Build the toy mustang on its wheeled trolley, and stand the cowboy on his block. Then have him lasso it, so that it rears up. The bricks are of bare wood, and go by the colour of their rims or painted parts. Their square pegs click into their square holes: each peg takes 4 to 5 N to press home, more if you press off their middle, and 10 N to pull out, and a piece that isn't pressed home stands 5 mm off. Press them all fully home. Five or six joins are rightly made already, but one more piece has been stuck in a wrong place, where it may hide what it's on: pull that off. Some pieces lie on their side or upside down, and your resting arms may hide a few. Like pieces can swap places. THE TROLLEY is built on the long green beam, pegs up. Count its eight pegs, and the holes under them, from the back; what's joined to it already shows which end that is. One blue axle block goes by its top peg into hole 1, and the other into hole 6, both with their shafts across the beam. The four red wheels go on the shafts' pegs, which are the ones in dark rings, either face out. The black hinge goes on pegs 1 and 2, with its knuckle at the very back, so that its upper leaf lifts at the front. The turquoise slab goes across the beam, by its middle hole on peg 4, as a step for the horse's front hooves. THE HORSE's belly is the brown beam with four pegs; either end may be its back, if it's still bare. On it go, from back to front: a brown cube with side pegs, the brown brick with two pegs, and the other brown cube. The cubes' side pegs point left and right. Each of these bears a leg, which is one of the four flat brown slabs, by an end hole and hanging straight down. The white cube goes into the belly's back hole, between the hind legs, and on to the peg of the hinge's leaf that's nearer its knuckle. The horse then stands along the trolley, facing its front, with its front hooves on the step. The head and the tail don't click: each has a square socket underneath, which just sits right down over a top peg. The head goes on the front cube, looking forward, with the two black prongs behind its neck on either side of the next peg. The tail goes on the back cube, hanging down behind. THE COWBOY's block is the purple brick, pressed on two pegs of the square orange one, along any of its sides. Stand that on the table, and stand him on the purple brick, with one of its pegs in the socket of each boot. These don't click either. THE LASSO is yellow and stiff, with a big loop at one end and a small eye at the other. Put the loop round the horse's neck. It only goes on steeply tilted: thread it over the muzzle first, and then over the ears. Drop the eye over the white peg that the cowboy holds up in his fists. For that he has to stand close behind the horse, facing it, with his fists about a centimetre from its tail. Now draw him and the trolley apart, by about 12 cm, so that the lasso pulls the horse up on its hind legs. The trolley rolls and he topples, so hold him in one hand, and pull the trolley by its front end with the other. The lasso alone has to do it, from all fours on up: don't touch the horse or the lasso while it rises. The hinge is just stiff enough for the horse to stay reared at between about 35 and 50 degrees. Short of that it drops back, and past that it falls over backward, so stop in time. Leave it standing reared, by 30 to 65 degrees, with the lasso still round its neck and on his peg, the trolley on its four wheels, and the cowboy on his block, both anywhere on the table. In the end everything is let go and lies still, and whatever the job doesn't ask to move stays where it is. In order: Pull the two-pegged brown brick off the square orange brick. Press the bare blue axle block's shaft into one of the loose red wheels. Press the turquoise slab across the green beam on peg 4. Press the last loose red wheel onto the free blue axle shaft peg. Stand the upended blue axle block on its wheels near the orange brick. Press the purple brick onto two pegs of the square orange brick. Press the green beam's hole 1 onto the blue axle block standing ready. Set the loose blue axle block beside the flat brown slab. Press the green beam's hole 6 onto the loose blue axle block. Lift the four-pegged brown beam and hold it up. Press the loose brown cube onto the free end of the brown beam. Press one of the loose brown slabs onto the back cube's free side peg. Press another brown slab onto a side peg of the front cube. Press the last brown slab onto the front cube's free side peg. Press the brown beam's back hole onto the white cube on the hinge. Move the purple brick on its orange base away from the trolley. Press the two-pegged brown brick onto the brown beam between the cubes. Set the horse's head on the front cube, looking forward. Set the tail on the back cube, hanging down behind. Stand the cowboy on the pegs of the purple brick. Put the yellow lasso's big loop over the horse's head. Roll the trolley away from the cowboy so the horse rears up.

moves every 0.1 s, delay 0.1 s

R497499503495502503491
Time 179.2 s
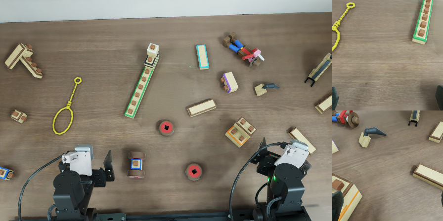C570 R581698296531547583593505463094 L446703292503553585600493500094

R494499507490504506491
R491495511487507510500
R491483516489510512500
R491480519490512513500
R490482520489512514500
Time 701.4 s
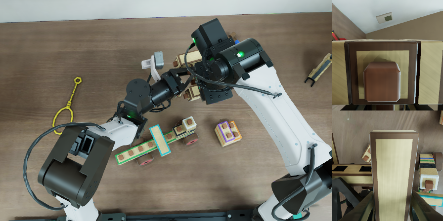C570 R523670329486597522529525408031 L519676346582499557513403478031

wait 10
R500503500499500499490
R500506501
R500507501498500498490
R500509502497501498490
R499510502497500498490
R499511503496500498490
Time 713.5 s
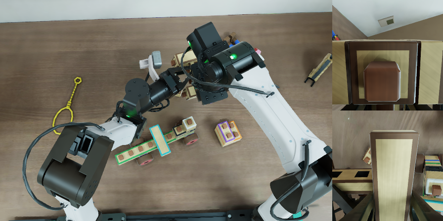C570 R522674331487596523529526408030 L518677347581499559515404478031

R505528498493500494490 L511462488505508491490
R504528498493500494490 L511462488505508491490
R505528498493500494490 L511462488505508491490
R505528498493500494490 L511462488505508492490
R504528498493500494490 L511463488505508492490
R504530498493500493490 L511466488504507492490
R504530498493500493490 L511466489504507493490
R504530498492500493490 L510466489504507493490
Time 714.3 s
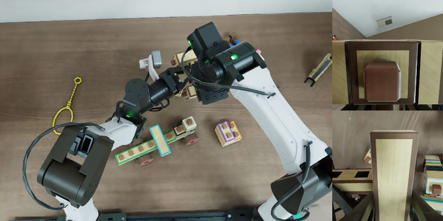C570 R522673331486596524529527408030 L518676347581498559514404477031

R504531498492500494490 L510467489504507493490
R504531499492500494490 L511467489504507493490
R503522499494500495490 L506481492502505496490
R502514499496500497490 L502496495500502499490
R501510499497500498490 L501502496499501500490
R500502500499500500490 L497515499497499503490
R499494500501500502490 L493530503495497506490
R498491500502500502490 L491535504494496508490
R498491500502500502514 L491534503494496507490
R498491500502500502513 L492534503494496507490
R498491500502500502511 L492534503494496507490
R498491500502500502500 L491535504494495508490
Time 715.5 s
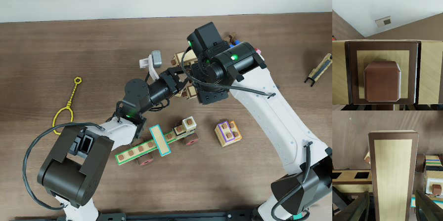C570 R522673331486596524529527408042 L518675347581497559514404476031

R498491500 L491535504494495508490
R499492500 L491535504494495508490
R499491500502499502500 L491535504494495508490
R499492500 L491535504494495508490
R502478497503500503500 L491535504494495508490
R505465494504501503500 L491533504495495507490
R508453492505502504500 L492526504496496505490
R510448491507502505500 L494520505497497504490
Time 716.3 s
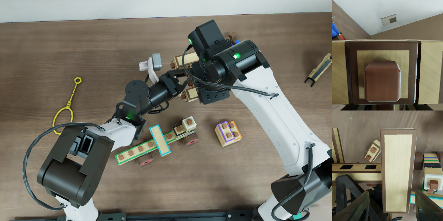C570 R522669330486596524528527408042 L517679346581501559517404479031

R522465490505507504500 L495518505497497503490
R533484489502512504500 L495518505497497503490
R538498489498515502500 L495518505497497503490
R539511489495516501511 L495518505497497503490
R538518489494516501511 L495518505496497503490
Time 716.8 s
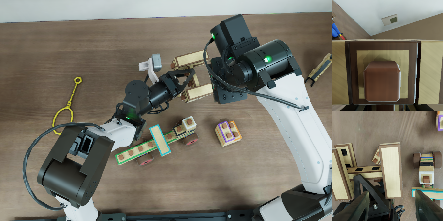C570 R532661326487595528515530406048 L517679346581501559518404478031

R538519489495515501505 L495518505496497503490
R538518489496516502500 L495518505496497503490
R538518488496516502500 L495517505497497502490
R537518488495515501500 L495517505497497502490
R536519487495515501500 L495517505497497503490
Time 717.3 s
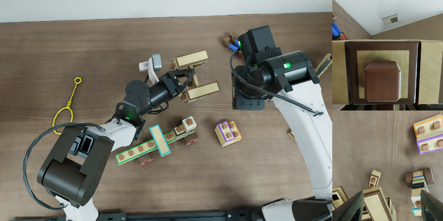C570 R546669324492597524496524403052 L517680346581502559518404479031

R536520488495515501500 L495517506497497503490
R536520487495515502500 L494517506497497503490
R536520487495516502500 L495517505497497502490
R537520486495516502500 L495517505497497502490
R535520486495515501500 L495517505496497502490
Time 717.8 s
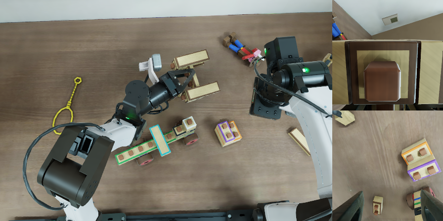C570 R561678321496598518475516405052 L517679346581502559518404479031

R536519486496515501500 L495518505496497502490
R536518486496515501500 L495517505496497502490
R534516487497515501500 L495518505496497502490
R534516487497515501500 L495517505497497502490
R536517487496516502500 L495517505496497502490
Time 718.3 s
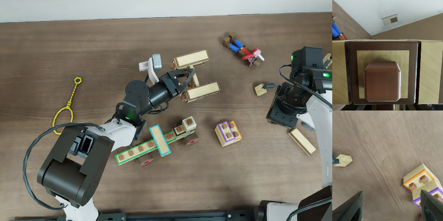C570 R576686318499599513455511412052 L517679346581502559518404478031

R534517486496515502500 L495518505496497502490
R534520487495515502500 L495518505496497502490
R534525486493515502500 L495518505496497502490
R533525486493514502500 L495518505496497502490
R533525486493515502500 L495518505496497502490
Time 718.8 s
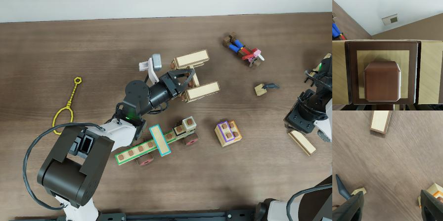C570 R592692315500600510436508423052 L517679346581502559518404479031

R533524486494515502500 L496517504497498502490
R532523486494514502500 L497513503497498502490
R521518487494510502500 L498507502
R514519489495507501500 L498502502
R510521491496505500500 L498502502
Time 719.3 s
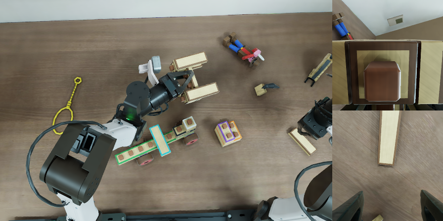C570 R603699313500600505424503435052 L517683347580505560520404482031

R509523489496505501500 L499503501
R507522488495504501500 L499502501
R507518489495504501500 L499502501
R506516489496503501500 L499502501
R506515489496503501500 L499502501
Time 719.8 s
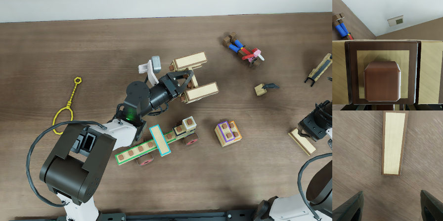C570 R606705312500600505421503438052 L517683347579505561520404482031

R505515489496503501500 L499502501
R504515490496503501500 L499501501
R503514489496503501500
R502512489496502501500
R502509490496502500500
